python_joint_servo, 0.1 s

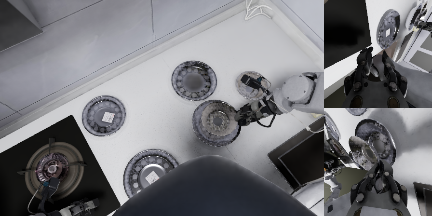R joints -92 31 51 -112 67 -10 30, 293 -383 93, 28 48 -83, -43 -71 -56, 2. L joints 71 -21 -60 -115 -26 16 -59, 297 174 112, 0 -71 -71, 0 -71 71, 23. Camera 172 3 938, 32 -20 -93, -52 -85 0
right.servo_j([-1.598, 0.547, 0.894, -1.949, 1.169, -0.173, 0.525])
right.gripper.move(0.002)
left.servo_j([1.231, -0.374, -1.042, -2.012, -0.454, 0.274, -1.025])
left.gripper.move(0.023)

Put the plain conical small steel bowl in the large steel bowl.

right.servo_j([-1.622, 0.557, 0.939, -1.966, 1.150, -0.096, 0.500])
right.gripper.move(0.000)
left.gripper.move(0.024)
